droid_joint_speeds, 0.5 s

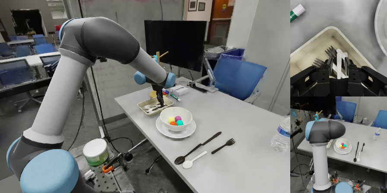R joints -158 -49 87 -134 -101 63, 627 343 47, 16 -14 -98, -67 -74 0, 26. Camera 94 -324 575, 45 75 -49, 84 -54 -5

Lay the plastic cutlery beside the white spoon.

[0.00, 0.00, 0.00, 0.00, 0.00, 0.00, 0.69]
